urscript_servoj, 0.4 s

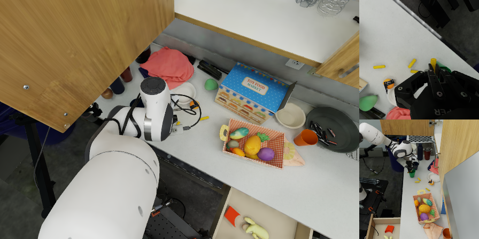R joints 19 8 13 -130 -3 140 -13, 455 292 328, 1 1 -100, -74 68 0, 12. Camera 279 62 1053, 31 24 -92, 61 -79 0
servoj([0.3393, 0.1445, 0.2274, -2.2745, -0.0446, 2.4474, -0.2238])
rq_move(219)

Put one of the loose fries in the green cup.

servoj([0.3837, 0.2611, 0.2437, -2.1471, -0.0872, 2.4133, -0.2443])
rq_move(255)
